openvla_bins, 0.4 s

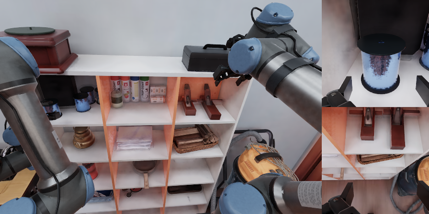R 274 -94 708, -9 48 87, 99 -3 12, 88. L -602 33 888, -28 -22 93, 96 -10 27, 88. Camera 593, 6 -85 -52

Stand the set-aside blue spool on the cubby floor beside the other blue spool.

128 128 128 128 128 128 255 126 123 140 128 129 128 255
